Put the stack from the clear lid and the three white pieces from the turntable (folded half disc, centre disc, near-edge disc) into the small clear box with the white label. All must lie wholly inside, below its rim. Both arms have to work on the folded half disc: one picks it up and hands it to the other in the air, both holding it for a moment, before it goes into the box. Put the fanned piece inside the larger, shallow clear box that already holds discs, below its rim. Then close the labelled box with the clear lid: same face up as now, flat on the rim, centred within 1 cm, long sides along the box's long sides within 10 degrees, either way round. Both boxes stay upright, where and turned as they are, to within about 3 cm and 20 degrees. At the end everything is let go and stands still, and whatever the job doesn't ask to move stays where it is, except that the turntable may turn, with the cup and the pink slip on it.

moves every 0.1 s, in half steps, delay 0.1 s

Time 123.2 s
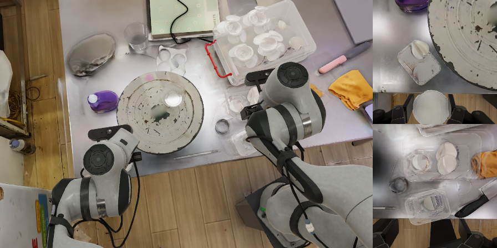C577 R561776321502600500598498517089e598671213 L449785287498599515599500516056e457659176

R580452525511514493500 L582490531498492496500
R585452526513514494500 L586494535498492496500
R592452525513512494500 L591498538498490496500
R603450529515514495500 L602500543496490495500
R588458520511510493500 L585504540495492497500
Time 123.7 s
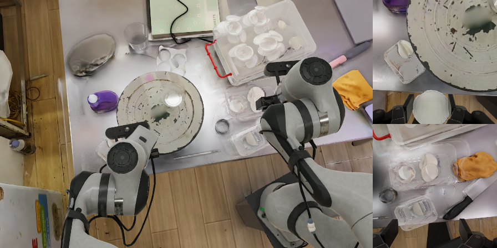C577 R572769326502600506600498507089e596674207 L462783289497599516598500520056e459659177

R590458520511510493500 L587504541495494497500
R592456521513510494500 L590506545495492497500
R603450525514512492500 L599506545494492499500
R587458518511508493500 L580506541496494500500
R590458520511508493500 L583506543496494500500
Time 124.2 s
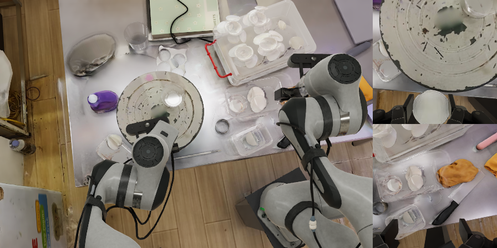C577 R584762331502599513600498497089e593676203 L477783292498599516597498523056e459659182

R594456522511510493500 L587506545496494500500
R602452527514512492500 L598504547496494500500
R587460522511508493500e489506491 L582504542496494500500
R588460523514508492500e490504494 L586506543496494500500
R592458525514510492500 L590506545496492500500
